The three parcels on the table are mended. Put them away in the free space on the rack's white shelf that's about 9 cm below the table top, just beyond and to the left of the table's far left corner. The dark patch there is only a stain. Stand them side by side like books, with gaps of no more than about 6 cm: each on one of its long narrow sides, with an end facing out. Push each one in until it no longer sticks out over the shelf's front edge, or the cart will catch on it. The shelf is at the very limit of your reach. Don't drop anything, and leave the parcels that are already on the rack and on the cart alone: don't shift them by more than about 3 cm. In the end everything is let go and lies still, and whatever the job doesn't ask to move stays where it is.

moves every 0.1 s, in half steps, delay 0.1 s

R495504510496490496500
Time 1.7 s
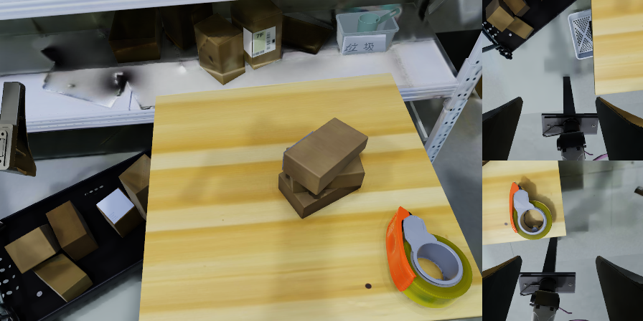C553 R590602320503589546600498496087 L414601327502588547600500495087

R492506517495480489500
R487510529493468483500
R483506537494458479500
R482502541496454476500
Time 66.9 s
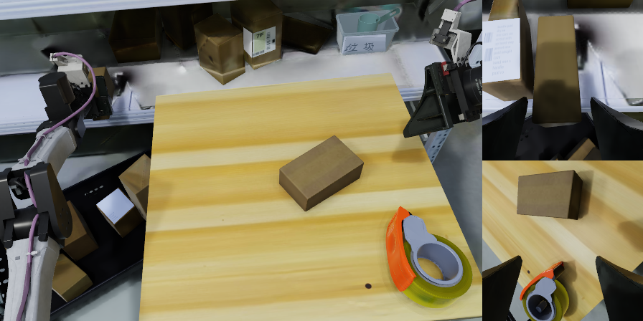C553 R565636367430566527568548556087 L388685443495534594600500506074

L502494474
L503490446
L502476436502500500493
L496434451514498501493
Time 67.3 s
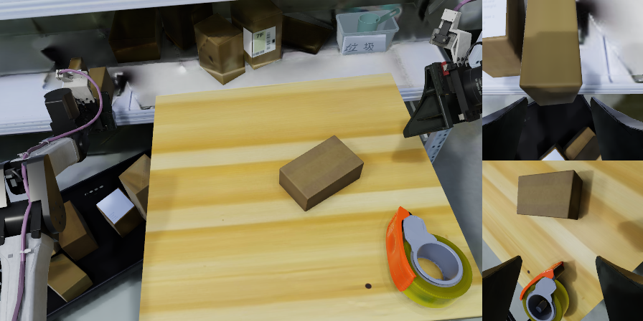C553 R565636367430566527568548556087 L390696433495539592600499506072

L490414479528496505478
L489422493532494503482
L488444495530492503473
L489462491528492501482
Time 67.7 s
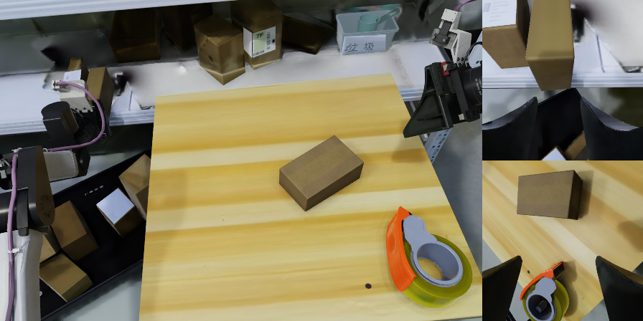C553 R565636367430566527568548556087 L390690430494524597600502506043

L489464493528490499473
L491474493528490499483
L489490513516492495490
L491510533503494494500
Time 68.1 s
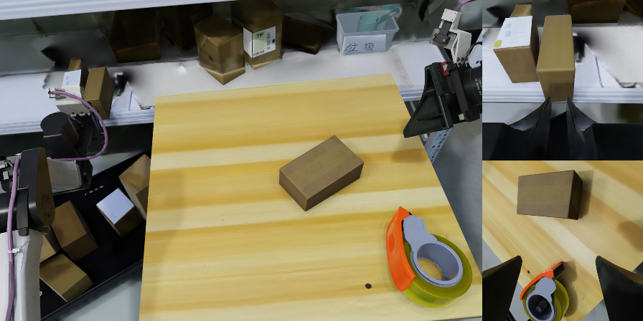C553 R565636367430566527568548556087 L389683430491507599600503509017

L493516550499496494500
L493496558504496496500
L494480544506496499500
L496478540506496499500
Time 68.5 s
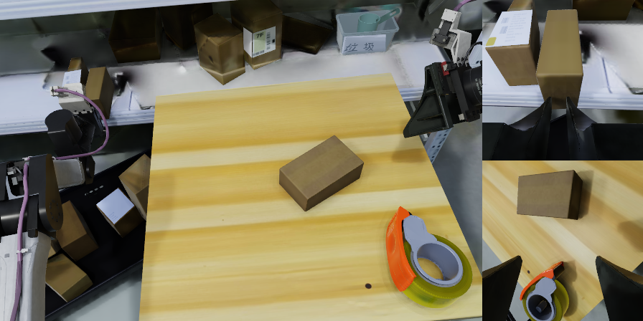C553 R565636367430566527568548556087 L387688436489510599599502510017

L498484540504496496500
L500486540506498497500
L503488528504498496500
L504488524
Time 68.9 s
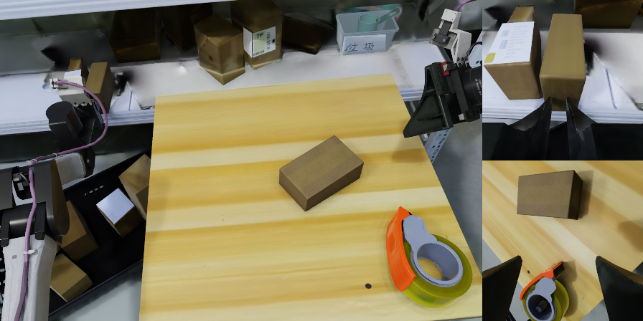C553 R565636367430566527568548556087 L386687441489509599599502511017

L504486524
L506486527506498499500
L506486527506498499500
L506488525
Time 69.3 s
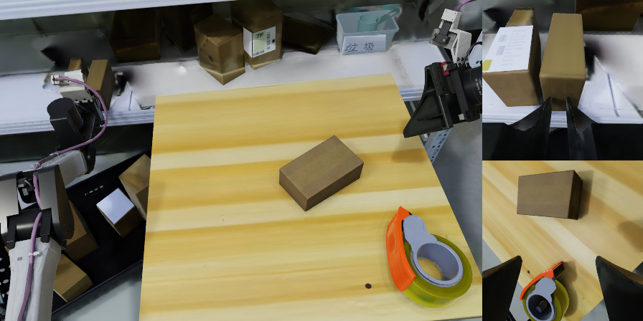C553 R565636367430566527568548556087 L386687444488509599599502511017

L506488523
L505486516
L505486511
L505486507
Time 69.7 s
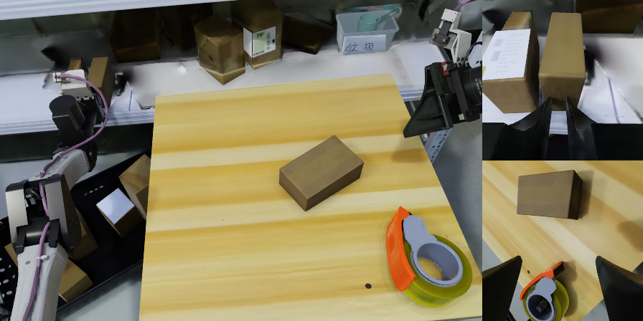C553 R565636367430566527568548556087 L386688446488509599599502512017

L505486507
L505486507
L505484507
L506488505
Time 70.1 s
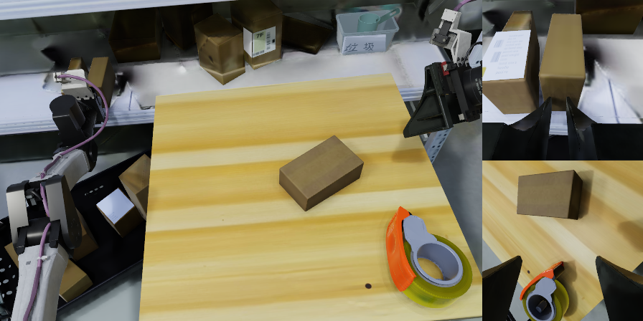C553 R565636367430566527568548556087 L386687447488508599599502512017

L504492504
L502496502
hold
hold
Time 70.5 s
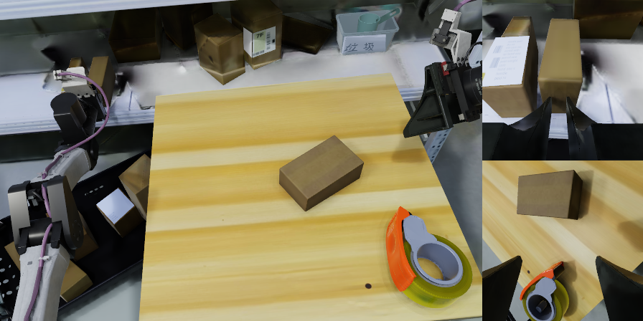C553 R565636367430566527568548556087 L387686447488507599599501512017

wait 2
L501490472
L503478444
L503474448
L517420463502504498500
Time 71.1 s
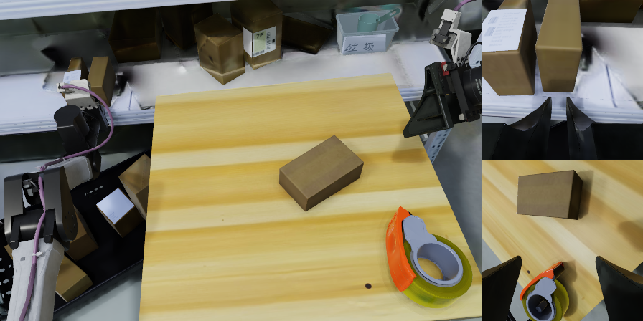C553 R565636367430566527568548556087 L388693440488511599599501512017

L535388471506510497500
L547384468507512495500
L568390478505516492500
L584406482503520490500
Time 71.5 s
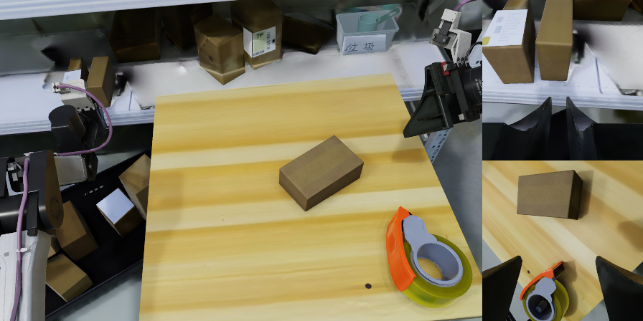C553 R565636367430566527568548556087 L393683434490513599599498511017

L594418482499522488500
L567434488501518490500
L564432484501518490493
L566432476499518490493
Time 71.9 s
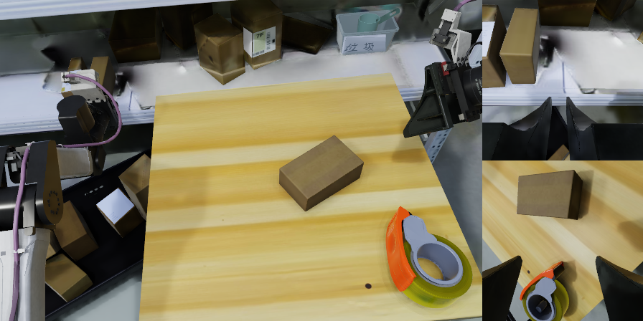C553 R565636367430566527568548556087 L405678432499515599600493502014

L577426469497520488500
L562428480501516490500
L568424476501518490500
L569432466497518490500
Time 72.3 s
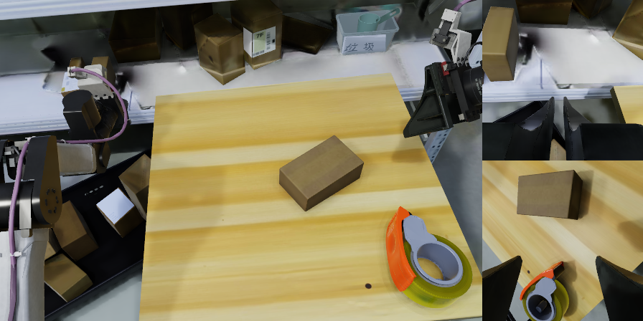C553 R565636367430566527568548556087 L415673429506518598599488496010

L576434457495520489500
L559436469501516492500
L561434465501516490500
L564440456497518490500
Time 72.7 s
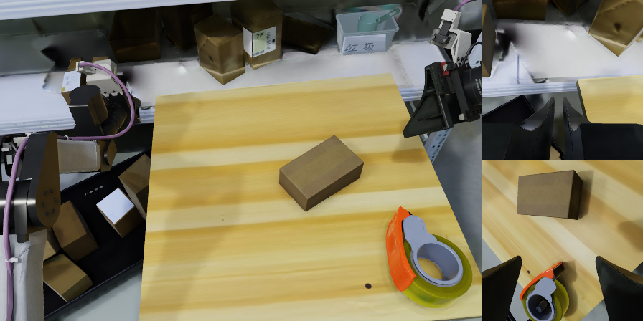C553 R565636367430566527568548556087 L423669425512521597598483491010

L573440446495520488500
L558440461499516490500
R495510510500500500486 L560440457499516490500
R488520519500500500486 L563448447495518489500
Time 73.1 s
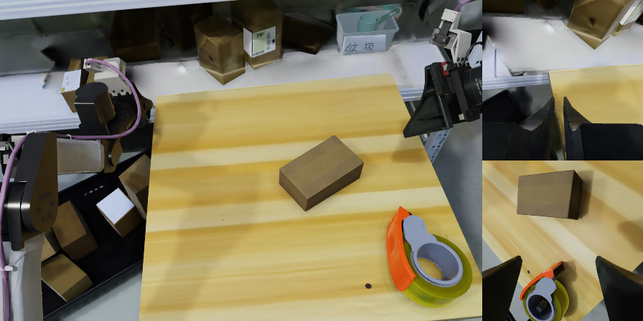C553 R565636367430566527568548556084 L432665419519523595597478486010

R486530527500502500492 L572452438493520487500
R484530521 L558450453499516490500
R478542518492500499485 L559452451497518490495
R478552522490500499485 L561458443493518489495
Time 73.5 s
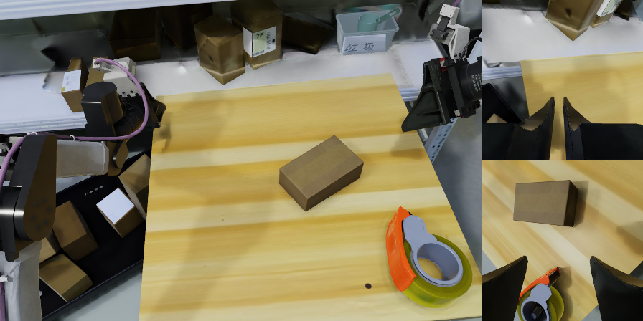C553 R564636371430565530568546558067 L442662413527526592594472480006

R477560528490500499492 L570460434491520487500
R484546523492502499500 L557458449497516490500
R484540525496502500485 L559460447497518490500
R481538528498502498485 L560468439493518489500
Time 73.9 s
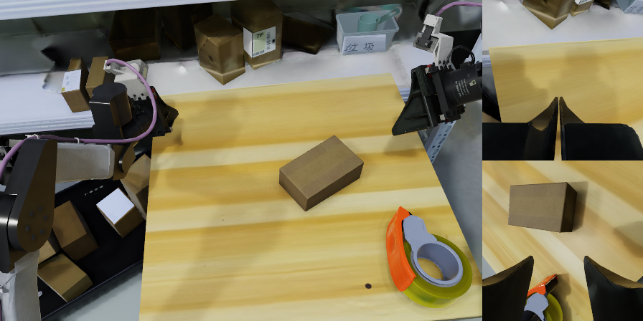C553 R562642374430566529568547557053 L452660406535529589591467475002

R475548528494502499491 L569472428489520487500
R478546520492502499500 L555468445495518489500
R478546522492502499485 L555468443495518488496
R480544526494502497485 L556474437491518487500
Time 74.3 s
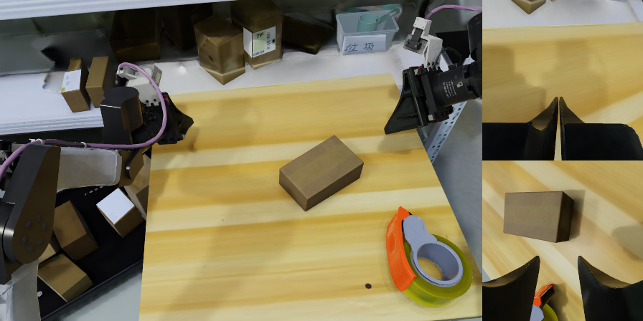C553 R559645376430565529568547557041 L460660399542532585588462471001

R475548530496502498492 L565476426487520487500
R480544522 L553472443493518489500
R478544520494502499485 L554472441493518489500
R478548522494502499485 L554480435489518489500
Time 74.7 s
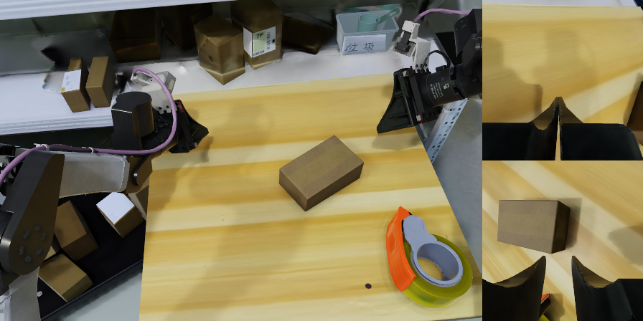C553 R556649380430565529568547557027 L469660392549535579584455468000

R474554526494502499491 L563484425485520489500
R478546518494502497500 L552480438491518489500
R476544518494502497485 L550478438491518489500
R476544524496502498485 L550482432489518489500
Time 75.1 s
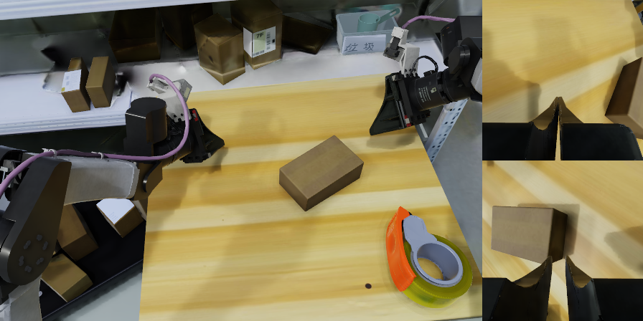C553 R553654382430565529568547556010 L478662384556539573579450466000

R474552526 L559484423485520487500
R478548518494502499500 L548480436489516489500
R487536511494502499500 L544482432487516489500
R493524509 L543482430487516491500
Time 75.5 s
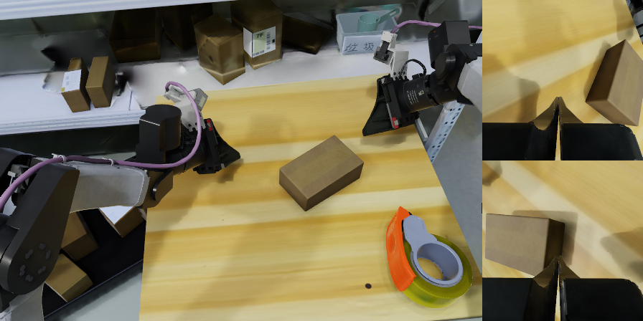C553 R550658385430565529568548556000 L487663376563542565574443465000

R495520510 L545482426487518491500
R495520508 L542480432489518491500
R495520508 L532480439489516491500
R495520506 L523480446491512491500
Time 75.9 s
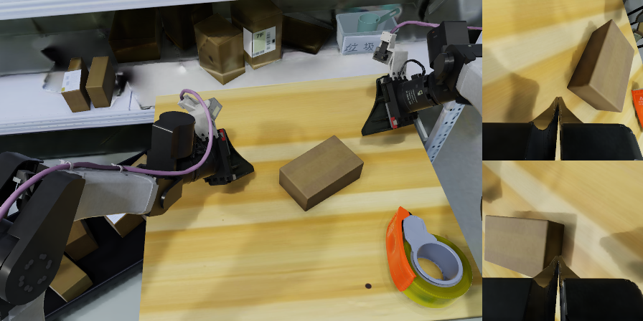C553 R550658385430565529568548555000 L493664369568544559571439464000

R496514504 L519480449493512493500
R498506502 L516480453495510493500
L514478457495510493500
L512478461497510494500
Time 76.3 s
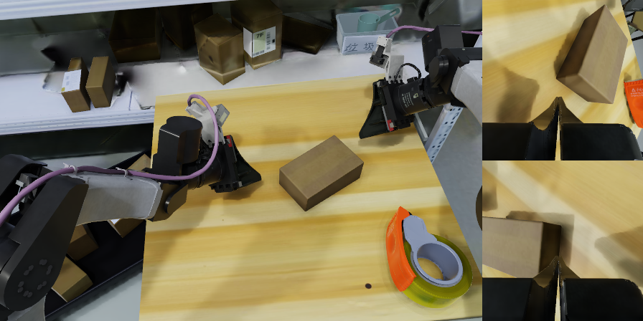C553 R549661386431566528568548554000 L497664364571546554568436465000

L509478463497510494500
L509480463496510496500
L509480463496508496500
L507478466498508496500
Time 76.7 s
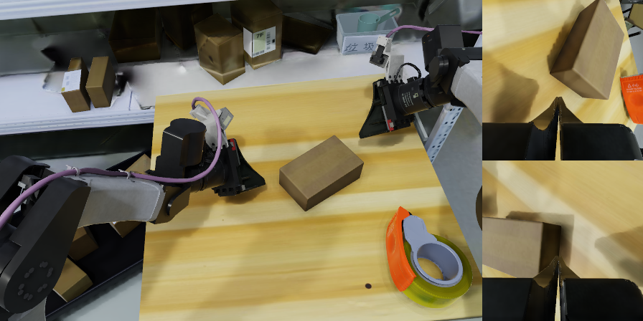C553 R549661386431566528568548555000 L499665361572546551567434465000

L503476472500506496500
L498476476500506496500
L496478478500506496500
L498478478500506496500
L498478478500506496500
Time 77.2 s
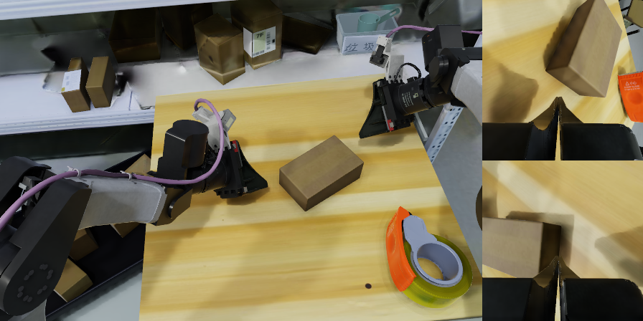C553 R549661386431566528568548555000 L499664360573546550566434465000

L497480484
L499488490
L499498494
L498504498
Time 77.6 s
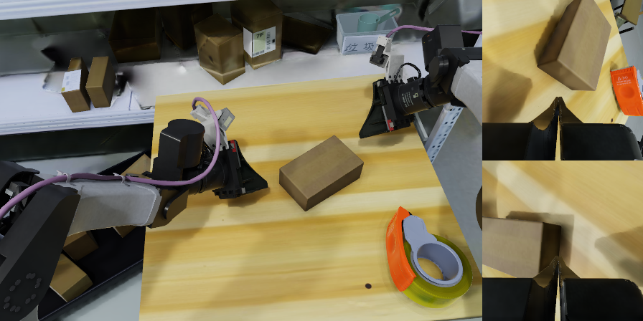C553 R549661386431566528568548555000 L499661358575545549564433463000

L498504500
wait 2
R490514501494500497500 L509514507
R482530502488500497500 L521528512
R476548502482500496500 L529538517
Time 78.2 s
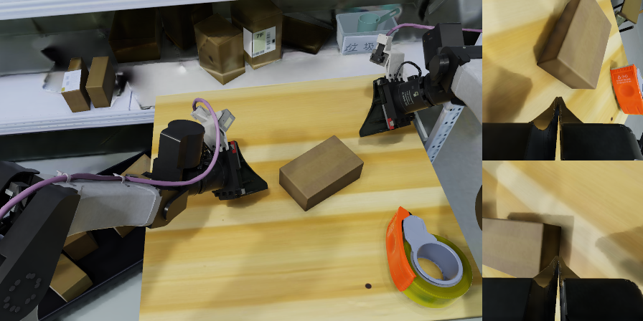C553 R549659387431566529569547555000 L500661358575544549564433463000

R474564498476500496500 L530546519
R478564496476500496500 L528538525
R488544499486500497500 L521518530
R488530497492500497500 L521508534506496501500
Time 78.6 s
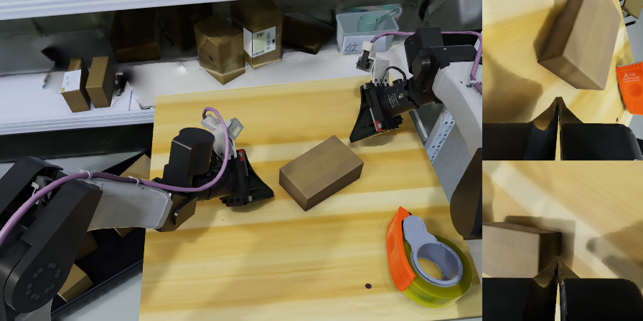C553 R545667387432570521569552551000 L503668357576546546564432464000

R489520493492502497500 L521506532506496501500
R485520491492500499500 L523508532
R485520491492500499500 L520510528
R485520489492500499500 L520510528
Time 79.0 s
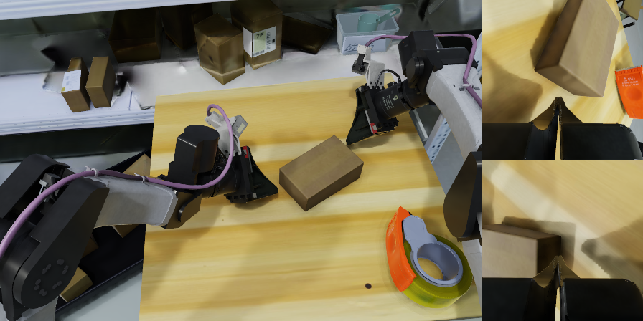C553 R543667387432571520569552550000 L505667359576545547563432462000

R485520487494500499500 L520510528
R486522483492502499500 L522512528
R488510477490502499500 L516514526
R493480487 L510514523
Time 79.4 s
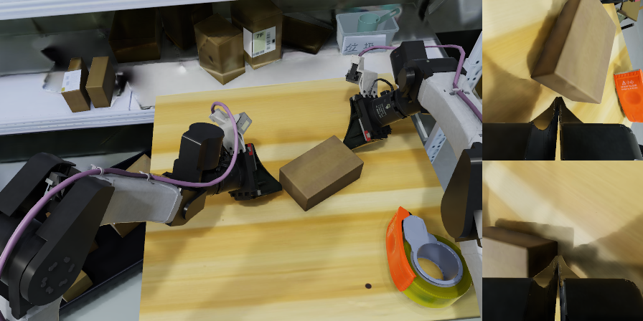C553 R542674386432571518569554548000 L507667360576544547563432462000

R496462496 L508514521
R496466496 L508512521
R496470496 L508514521
R497474494 L508512521
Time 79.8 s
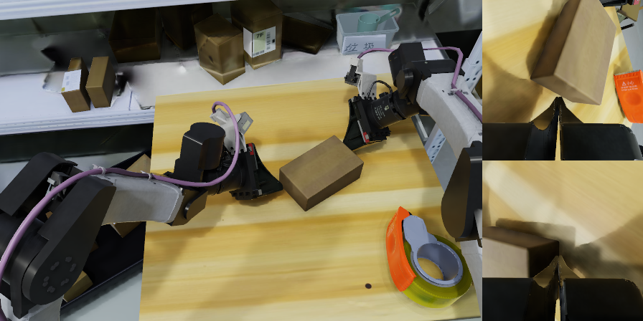C553 R541673385432571518570554547000 L507667361576544547563432462000

R496476496 L505512512
R498484498 L503506508
R498494498 L502502504
hold
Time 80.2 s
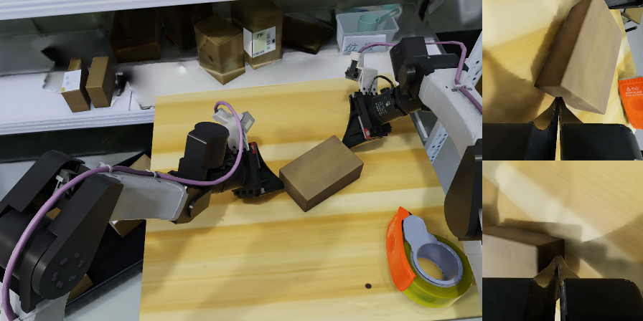C553 R541670385432571519570553548000 L508668362575545548564433463000

R500504496
hold
hold
hold
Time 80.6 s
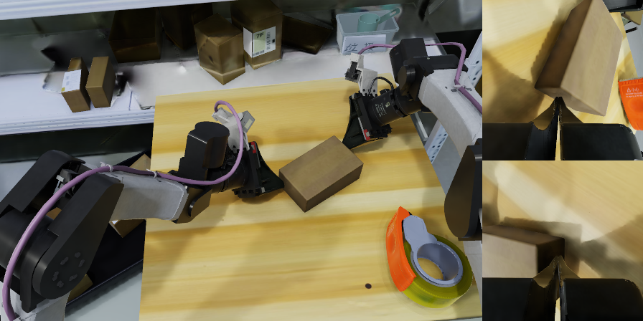C553 R541670384433572518570554548000 L508668363575545549564433463000

hold
R494498497 L508500503
R489498493 L513500507
R483498490 L515500509
R479498488 L515500509
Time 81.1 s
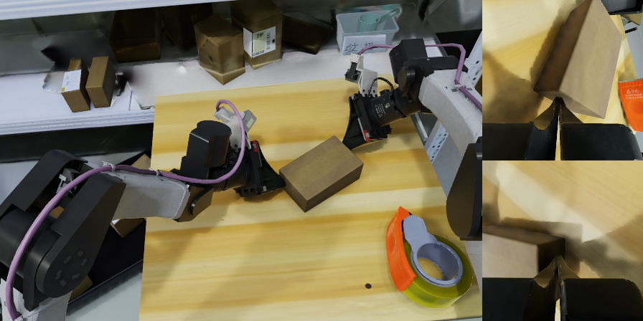C553 R541671384433572519570553548000 L509669363575545549564433463000

R479498488 L513500507
R477498488498496504500 L510498503
R475488484506484503500 L510488497511508507500
R476476480518472500500 L513476493525514516500
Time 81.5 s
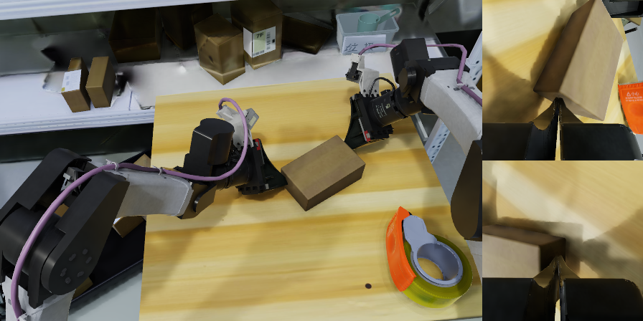C553 R542670384436573521572550548000 L510669364575545548564433463000

R478466478528462499500 L515466489536520521500
R476458478534456497500 L517452486546524524500
R476458480536452497500 L519436486552526525500
R480464478536450497500 L519426486554528523500
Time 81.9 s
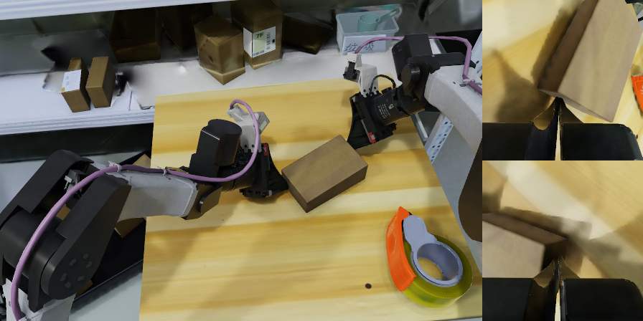C553 R543666382436574521567540563000 L511670362573550547568446451000

R484472476536450497500 L517422488556528523500
R486478473537450495500 L513420487556528521500
R482478472537450495500 L509422487556528521500
R480478472536450497500 L507422485556528521500
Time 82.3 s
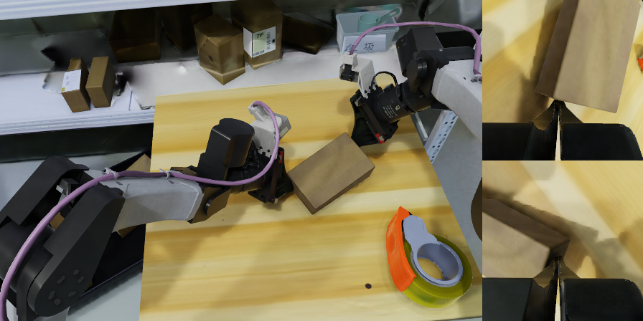C553 R544661379436574522554523581000 L513666359573550546566467432000

R474480472534450497500 L504428480556528523500
R471486469534450497500 L502432476556528523500
R467490467534450497500 L500436476554528523500
R465494465532450497500 L498438476554528521500
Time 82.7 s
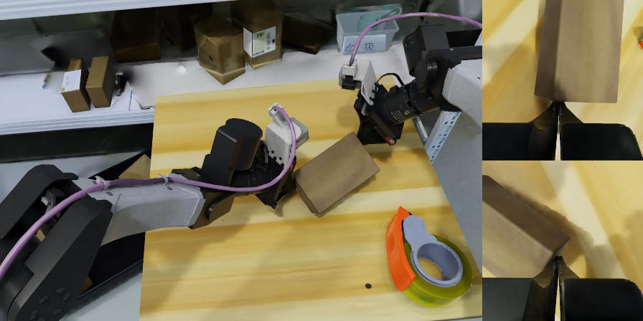C553 R545656376436573523537503593000 L514662356573550547558491419000

R465494465533448495500 L496438476554528521500
R463498465533448495500 L496438474556528521500
R463502467533448495500 L498438474556528521500
R465506465533450495500 L499442472557530519500
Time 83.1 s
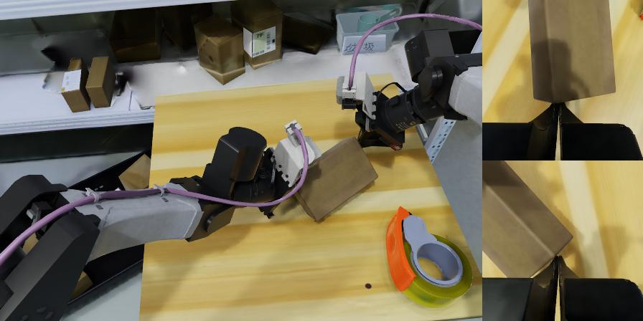C553 R544653372436573523516484597000 L513660352572551547546516413000

R465512465533450495500 L500444474557530519500
R467516463533450495500 L500446474557530519500
R467518463531448495500 L502450474555530519500
R467522461531448493500 L502452474555530519500
